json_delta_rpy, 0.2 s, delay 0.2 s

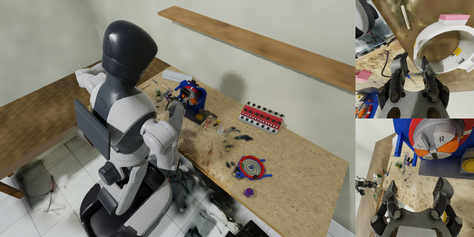R 440 41 218, 68 53 -52, 25 -82 -52, 100. L 264 674 61, -1 0 -100, 38 93 -1, 32. Camera -269 -590 1164, 47 43 -77, 67 -74 0

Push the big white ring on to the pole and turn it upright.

{"left": {"position": {"x": 0.5, "y": -1.2, "z": -5.5}, "rotation": {"roll": -0.1, "pitch": -0.1, "yaw": 0.0}, "grip": 0.23}}
